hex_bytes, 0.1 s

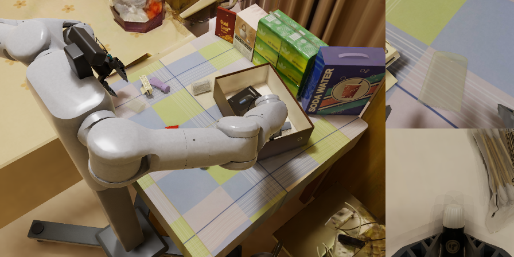R 300 1148 756, 23 94 25, 96 -26 7, 17. L -276 1080 937, 50 85 -18, -35 0 -94, 83. Camera 1174, 0 82 57, 100 0 0

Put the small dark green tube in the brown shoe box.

800800800800800800FFF800800800800800800000
